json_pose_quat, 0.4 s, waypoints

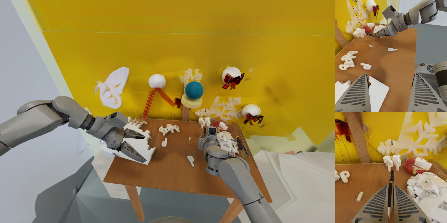R 610 -200 41, 83 -15 -54, -17 -99 1, 12. L 444 135 150, 11 -69 -72, -99 -16 0, 119. Base. Camera 48 24 646, 81 0 -59, 0 -100 0
{"right": {"position": [0.610, -0.200, 0.041], "rotation": [0.045, 0.875, -0.073, 0.477], "gripper": 0.012}, "left": {"position": [0.444, 0.135, 0.150], "rotation": [0.242, 0.705, -0.601, 0.287], "gripper": 0.119}, "base": [0.000, 0.000, 0.000]}

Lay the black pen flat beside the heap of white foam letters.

{"right": {"position": [0.597, -0.197, 0.066], "gripper": 0.003}, "left": {"rotation": [0.241, 0.706, -0.601, 0.287]}}
